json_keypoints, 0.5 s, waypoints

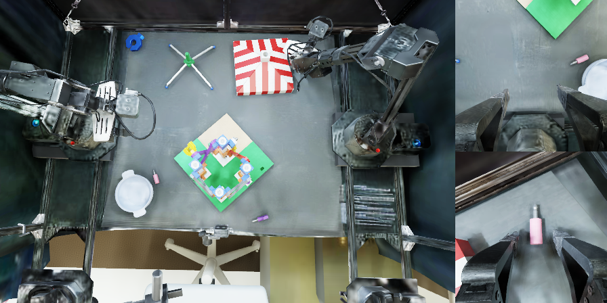R 338 -300 15, 64 -32 -70, -44 -90 0, 37. L -10 257 213, 0 -35 -94, -100 0 0, 56. Camera -218 -22 935, 18 1 -98, 3 -100 0
{"right": {"points": [260.8, -261.8, 98.7, 350.4, -274.1, 14.9, 325.1, -325.4, 14.8]}, "left": {"points": [-10.5, 299.1, 324.9, -48.0, 256.6, 212.5, 28.1, 256.7, 212.8]}}

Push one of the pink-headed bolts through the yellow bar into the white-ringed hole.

{"right": {"points": [264.9, -264.0, 94.5, 353.8, -277.6, 10.8, 330.2, -325.5, 10.5]}, "left": {"points": [-10.6, 299.2, 324.7, -48.4, 256.8, 212.3, 28.1, 256.9, 212.6]}}
